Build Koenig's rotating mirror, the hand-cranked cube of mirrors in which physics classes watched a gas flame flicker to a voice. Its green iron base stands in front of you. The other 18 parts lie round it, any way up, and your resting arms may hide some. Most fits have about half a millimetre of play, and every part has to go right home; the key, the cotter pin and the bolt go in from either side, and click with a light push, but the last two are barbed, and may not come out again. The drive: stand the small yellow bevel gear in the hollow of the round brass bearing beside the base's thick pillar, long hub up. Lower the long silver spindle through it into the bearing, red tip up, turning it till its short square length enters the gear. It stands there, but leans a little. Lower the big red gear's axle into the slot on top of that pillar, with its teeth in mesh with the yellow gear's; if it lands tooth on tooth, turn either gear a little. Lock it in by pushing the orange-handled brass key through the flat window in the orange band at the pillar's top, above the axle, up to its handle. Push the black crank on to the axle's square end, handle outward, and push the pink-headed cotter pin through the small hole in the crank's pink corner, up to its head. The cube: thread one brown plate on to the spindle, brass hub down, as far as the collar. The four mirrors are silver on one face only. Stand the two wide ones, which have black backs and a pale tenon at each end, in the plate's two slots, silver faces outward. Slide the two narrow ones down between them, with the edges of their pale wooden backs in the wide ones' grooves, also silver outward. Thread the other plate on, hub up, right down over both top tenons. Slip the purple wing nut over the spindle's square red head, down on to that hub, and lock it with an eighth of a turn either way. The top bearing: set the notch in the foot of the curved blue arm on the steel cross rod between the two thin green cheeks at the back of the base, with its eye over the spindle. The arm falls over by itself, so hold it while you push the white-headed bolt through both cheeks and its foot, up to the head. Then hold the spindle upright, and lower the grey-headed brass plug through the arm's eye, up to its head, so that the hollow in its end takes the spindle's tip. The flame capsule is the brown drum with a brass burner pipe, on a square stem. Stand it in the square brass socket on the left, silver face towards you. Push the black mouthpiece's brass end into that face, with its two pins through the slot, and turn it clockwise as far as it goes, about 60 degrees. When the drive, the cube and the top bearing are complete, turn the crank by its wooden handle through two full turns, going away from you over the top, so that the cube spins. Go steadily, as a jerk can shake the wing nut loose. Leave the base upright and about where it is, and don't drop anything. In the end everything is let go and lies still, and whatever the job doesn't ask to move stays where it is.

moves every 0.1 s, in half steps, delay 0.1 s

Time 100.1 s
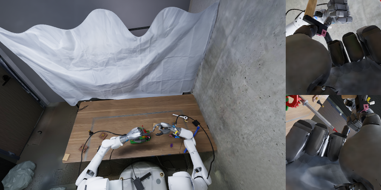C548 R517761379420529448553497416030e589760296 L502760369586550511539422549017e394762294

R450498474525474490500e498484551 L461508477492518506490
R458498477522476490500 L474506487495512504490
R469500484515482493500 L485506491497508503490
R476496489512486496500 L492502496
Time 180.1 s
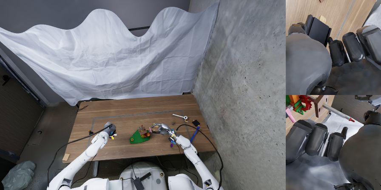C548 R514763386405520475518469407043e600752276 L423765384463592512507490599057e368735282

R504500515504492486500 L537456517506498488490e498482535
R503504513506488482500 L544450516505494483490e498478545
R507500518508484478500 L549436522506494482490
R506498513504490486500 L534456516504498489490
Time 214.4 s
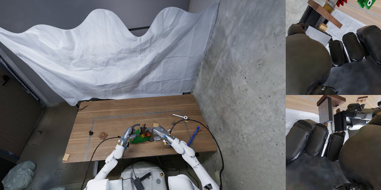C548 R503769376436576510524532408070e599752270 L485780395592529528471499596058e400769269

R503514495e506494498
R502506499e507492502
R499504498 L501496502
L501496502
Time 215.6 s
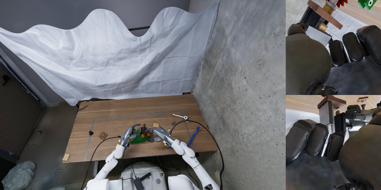C548 R504771376436576511523532408070e600752270 L485781396592529527473498596058e401770271

L498516501
L497514503
L498512501
L499510498
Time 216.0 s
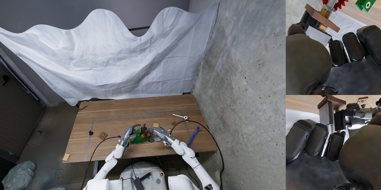C548 R504771376436576511523532408070e600752270 L485783396592530526474497596058e401769272

L499512498
L498514501
L498516501
L498512501
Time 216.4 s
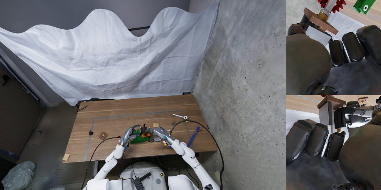C548 R504771376436576511523532408070e600752270 L485785396592530526474497596058e401770272

L500508500
L500506500
hold
hold
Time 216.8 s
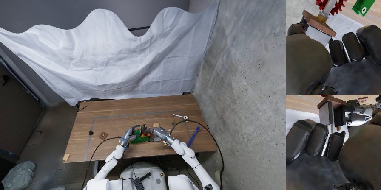C548 R504771376436576511523532408070e600752269 L485786396592530526474497596058e401770273

hold
hold
L500502500498500501515
L500502500498500501515
L500502500500500500515
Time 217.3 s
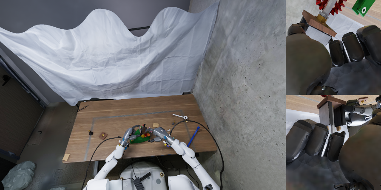C548 R504771376436576511523532408070e600752269 L485786396592530526474497596061e401770273

hold
hold
hold
hold
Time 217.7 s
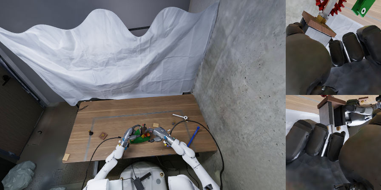C548 R504771376436576511523532408070e600752269 L485787396592530526474497596068e401770272

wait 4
L493498498
L489496496
L470492491
L456490487
L436492482497496503500
L428496478495494504500
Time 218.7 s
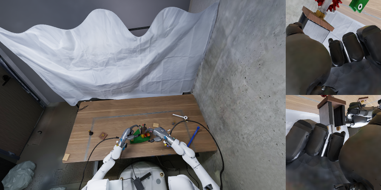C548 R504771376436576511523532408070e600752269 L479785394592530526474497596068e398768270

L441500481495494504500
L442508483494492505491
L434510479494488505491
L425514478492486506500
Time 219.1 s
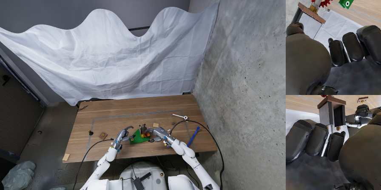C548 R504771376436576511523532408070e600752269 L467784391590533530469499595064e392763263

L427516477492486506500
L427514477492486506500
L426516475491486508500
L453510484494492505500
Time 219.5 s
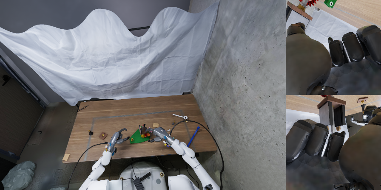C548 R504771376436576511523532408070e600752269 L453786387585538536460502592061e387758255

L453510484494492505500
L441512481493488503500
L425516478492486506500
L453512484494492505500
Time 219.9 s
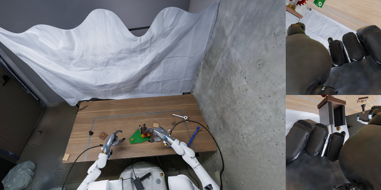C548 R504771376436576511523532408070e600752269 L442788384581542541454504588061e384753249

L452510485494492505500
L441510481492488506500
L425516478491486508500
L453510484495492504500
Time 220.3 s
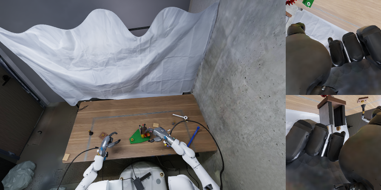C548 R504771376436576511523532408070e600752269 L431790381577546545447506585061e382748244

L453510484495490504500
L441512481492488506500
L425514478489486506500
L453508484494492505500
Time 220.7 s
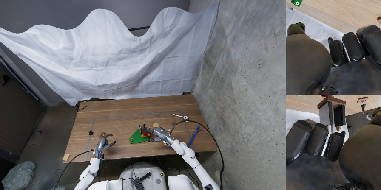C548 R504771376436576511523532408070e600752269 L421792378572551548441507580061e381744239

L453510484495492504500
L442512480494488505500
L425514478492486506500
L452510485494492505500
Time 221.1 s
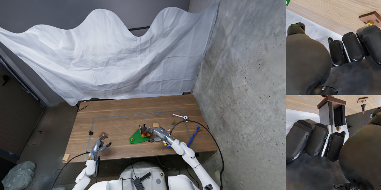C548 R504771376436576511523532408070e600752269 L410794375566555551435508576061e381740235

L452510485494490505500
L441512481493488503500
L427514477491486505500
L452510485494490505500
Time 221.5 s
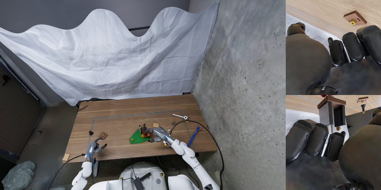C548 R504771376436576511523532408070e600752269 L400795372561559553430509570061e381738232

L451510484494490505500
L441510481494488505500
L424514477492486506500
L451512484493490503500
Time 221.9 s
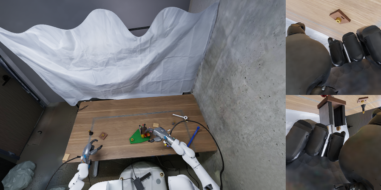C548 R504771376436576511523532408070e600752269 L389797369555563555424509565061e381735229

L452510485493490503500
L442510483494488505500
L425512478492486506500
L451510484495492504500
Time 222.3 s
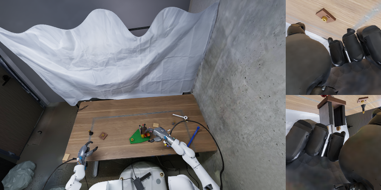C548 R504771376436576511523532408070e600752269 L378799366548567556419509558061e382734227

L452510485495492504500
L441512481494488505500
L424514477491484508500
L453510484493490503500
